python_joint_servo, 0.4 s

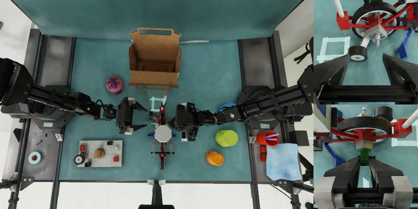R joints 17 5 47 92 -11 -78, -75 -77 52, 1 63 -78, 100 -2 0, 11. L joints -11 12 55 -13 -35 9, -52 55 50, -3 -85 -53, -100 6 -4, 54. Camera -152 -1 784, 21 0 -98, 0 -100 0
right.servo_j([0.298, 0.091, 0.816, 1.598, -0.195, -1.358])
right.gripper.move(0.011)
left.servo_j([-0.185, 0.213, 0.952, -0.232, -0.619, 0.154])
left.gripper.move(0.054)

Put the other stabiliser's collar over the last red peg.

right.gripper.move(0.000)
left.servo_j([-0.161, 0.255, 0.970, -0.225, -0.688, 0.096])
